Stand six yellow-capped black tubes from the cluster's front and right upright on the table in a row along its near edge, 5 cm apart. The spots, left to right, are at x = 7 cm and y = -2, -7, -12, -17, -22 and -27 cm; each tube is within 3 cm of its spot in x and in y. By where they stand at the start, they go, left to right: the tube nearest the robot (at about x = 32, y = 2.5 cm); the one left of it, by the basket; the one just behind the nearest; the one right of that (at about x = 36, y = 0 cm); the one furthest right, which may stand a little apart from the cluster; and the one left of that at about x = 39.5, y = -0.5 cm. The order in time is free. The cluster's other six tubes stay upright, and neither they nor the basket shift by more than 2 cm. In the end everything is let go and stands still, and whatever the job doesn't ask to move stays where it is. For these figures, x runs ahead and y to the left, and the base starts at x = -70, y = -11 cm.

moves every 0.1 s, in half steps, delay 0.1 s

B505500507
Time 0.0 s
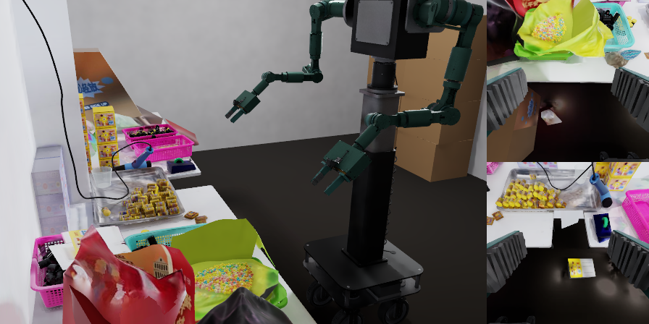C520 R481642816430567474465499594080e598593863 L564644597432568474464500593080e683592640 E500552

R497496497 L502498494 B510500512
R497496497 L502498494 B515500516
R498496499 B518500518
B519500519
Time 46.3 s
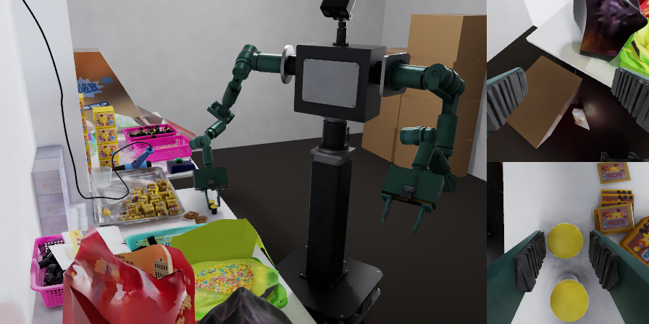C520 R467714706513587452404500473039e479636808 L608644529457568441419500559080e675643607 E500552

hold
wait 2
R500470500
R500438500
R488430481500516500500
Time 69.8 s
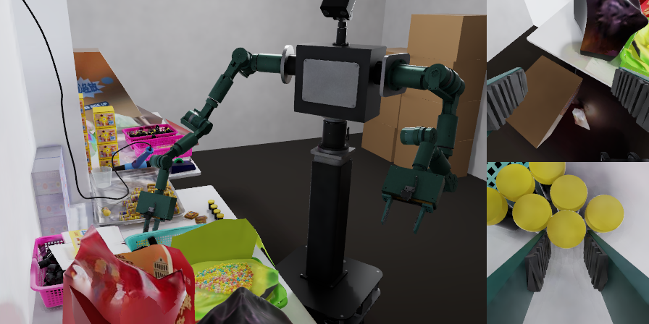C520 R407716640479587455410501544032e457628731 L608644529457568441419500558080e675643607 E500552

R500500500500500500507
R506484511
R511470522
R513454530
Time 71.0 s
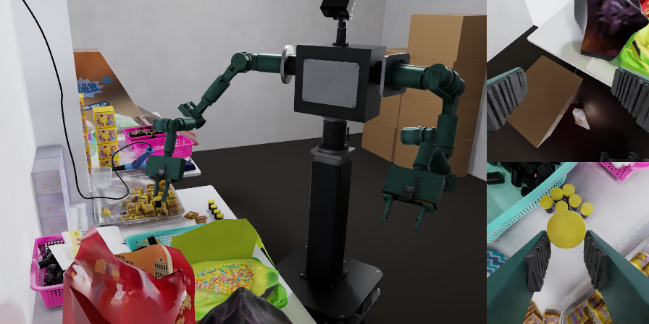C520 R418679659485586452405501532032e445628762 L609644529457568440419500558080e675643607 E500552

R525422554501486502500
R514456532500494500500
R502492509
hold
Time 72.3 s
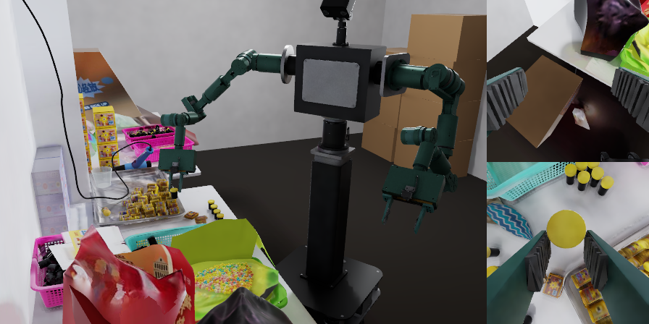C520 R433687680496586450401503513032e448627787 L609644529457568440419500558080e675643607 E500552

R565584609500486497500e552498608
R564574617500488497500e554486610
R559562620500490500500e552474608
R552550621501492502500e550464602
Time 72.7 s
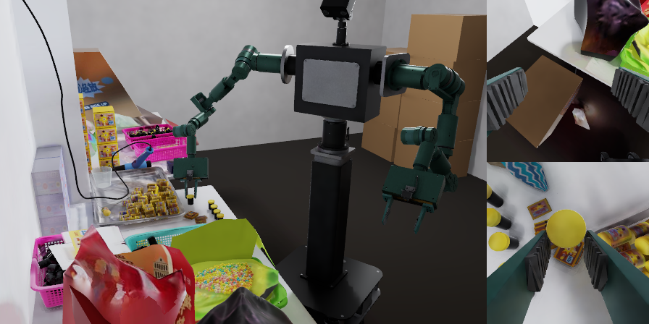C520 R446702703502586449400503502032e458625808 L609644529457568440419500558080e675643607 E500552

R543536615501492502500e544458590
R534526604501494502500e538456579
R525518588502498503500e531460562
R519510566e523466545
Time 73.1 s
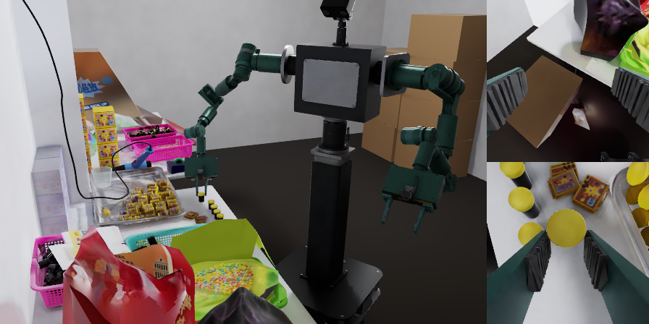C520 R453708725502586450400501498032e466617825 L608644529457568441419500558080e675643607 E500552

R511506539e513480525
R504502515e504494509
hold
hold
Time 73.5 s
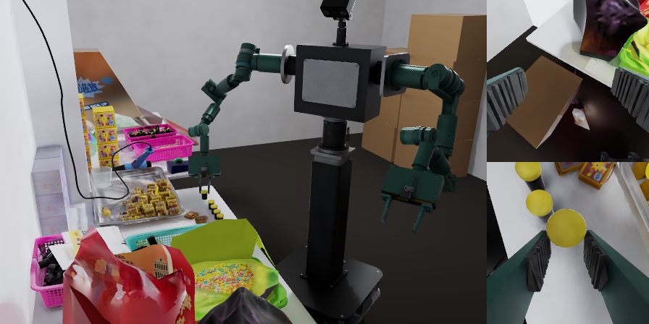C520 R455709730502587450400501498032e469614830 L608644529457568441419500559080e675643607 E500552

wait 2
R507512502501498502500
R512522506
R515524506
R514522505
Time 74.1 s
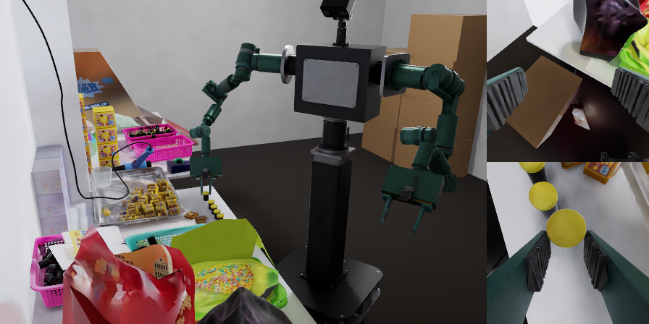C520 R457712732502587451400501497032e471614830 L608644529457568441419500559080e675643607 E500552

R510516503
R507516502
R504516502
R503510500501500502514
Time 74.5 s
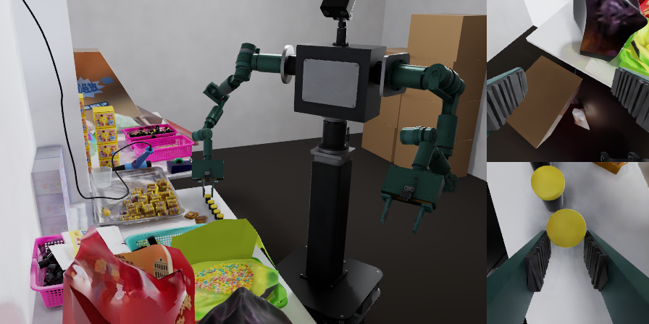C520 R459715732502587451400501497032e473616830 L608644529457568441419500559080e675643607 E500552

R500504500500500500507
hold
hold
hold
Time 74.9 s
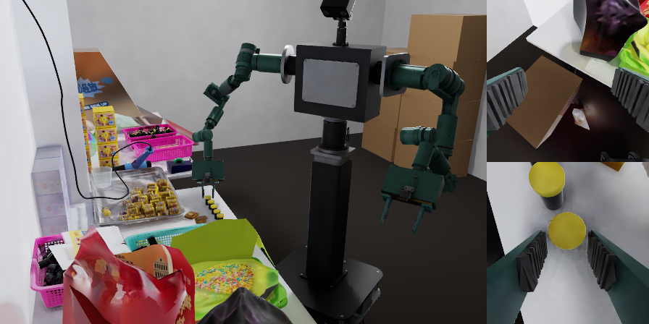C520 R459716732501587451400500497039e473616830 L608644529457568441419500559080e675643607 E500552

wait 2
R500468500
R500436500
R489426506e498472524
R481428512e495468524
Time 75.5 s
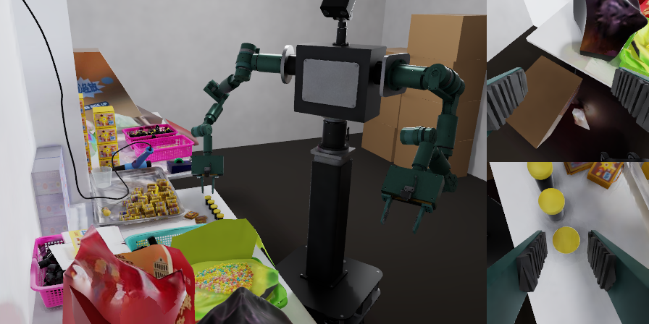C520 R457705732501587450400500498039e471612832 L608644529457568441419500559080e675643607 E500552

R480428513
R480428513
R488460507
R497490502e514506502
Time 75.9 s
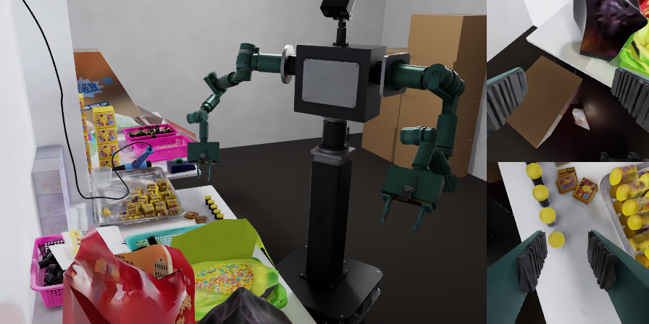C520 R453691733501587450400499497039e470606836 L608644529457568441419500559080e675643607 E500552

Re518514501
hold
hold
hold
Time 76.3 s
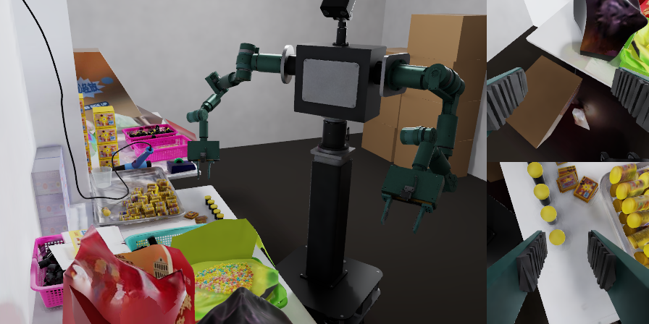C520 R454692734501587451400500497039e471606836 L608644529457568441419500559080e675643607 E500552

hold
hold
hold
hold
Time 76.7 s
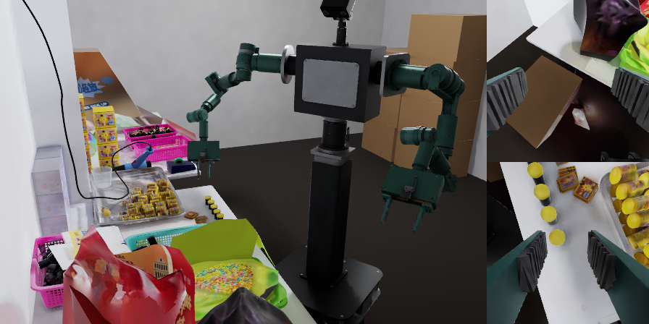C520 R454692734502587451400500497039e471606836 L608644529457568441419500559080e675643607 E500552

hold
hold
hold
hold
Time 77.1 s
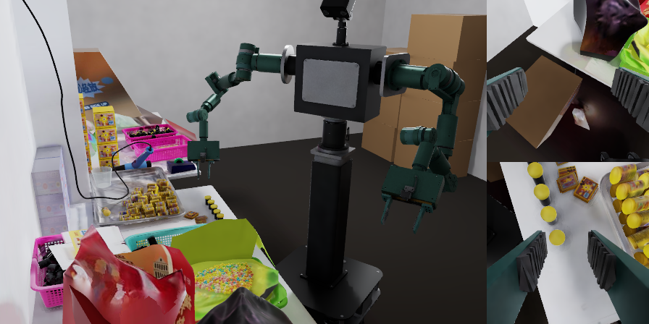C520 R454692734501587451400500497039e471606836 L608644529457568441419500559080e675643607 E500552

hold
hold
hold
hold
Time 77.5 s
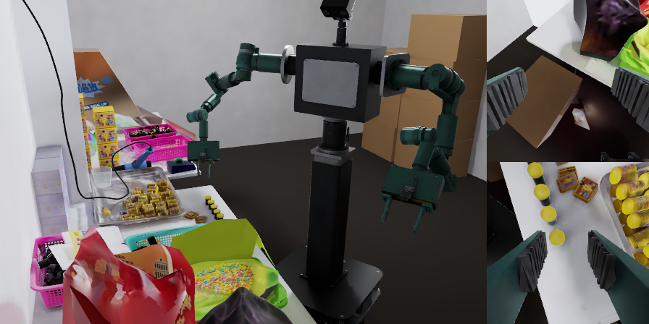C520 R454692734501587451400500497039e471606836 L608644529457568441419500559080e675643607 E500552

done
